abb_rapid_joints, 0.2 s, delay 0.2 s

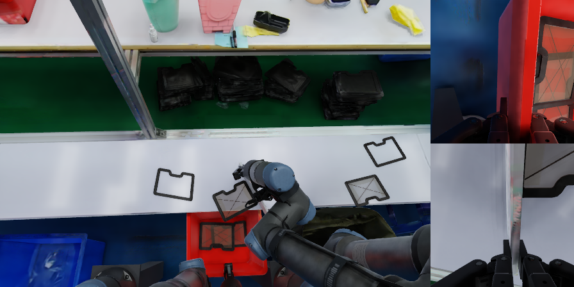R joints -47 -94 -148 -7 83 197, 411 -145 53, 36 16 -92, -41 91 0, 8. L joints -170 -122 -141 -4 115 -173, 50 -81 -84, 42 3 -91, 90 6 42, 15. Camera 146 5 941, 38 -5 -92, -2 -100 4
T_ROB_R: MoveAbsJ [-46.6,-93.7,-147.6,-7.0,82.5,196.9], vmax, fine, tool0;
T_ROB_R: g_MoveTo 8.5;
T_ROB_L: MoveAbsJ [-169.6,-122.0,-140.9,-4.1,114.7,-173.1], vmax, fine, tool0;
T_ROB_L: g_MoveTo 15.2;

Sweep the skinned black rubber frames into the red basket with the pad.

T_ROB_R: MoveAbsJ [-43.0,-93.6,-147.8,-6.8,82.2,197.3], vmax, fine, tool0;
T_ROB_R: g_MoveTo 0.0;
T_ROB_L: g_MoveTo 0.0;
